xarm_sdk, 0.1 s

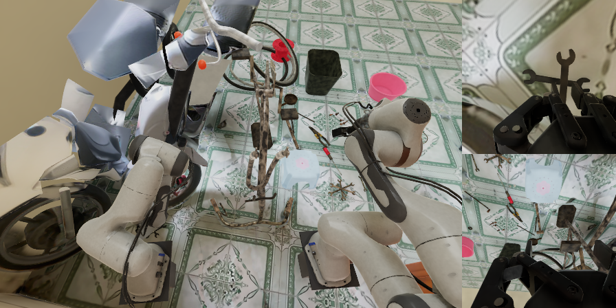R 346 -448 693, 45 1 -89, -1 100 1, 87. L 205 475 73, -5 -4 -100, -61 80 0, 26. Camera -167 18 1434, 53 -2 -85, -7 -100 -2
right.set_servo_cartesian([346.1, -447.5, 692.6, 179.4, 26.7, -179.7])
right.set_gripper_position(844)
left.set_servo_cartesian([205.0, 474.8, 72.9, -179.8, -3.8, -142.7])
left.set_gripper_position(253)

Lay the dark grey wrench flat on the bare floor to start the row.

right.set_gripper_position(850)
left.set_servo_cartesian([206.0, 466.7, 80.4, -180.1, -4.0, -144.1])
left.set_gripper_position(0)
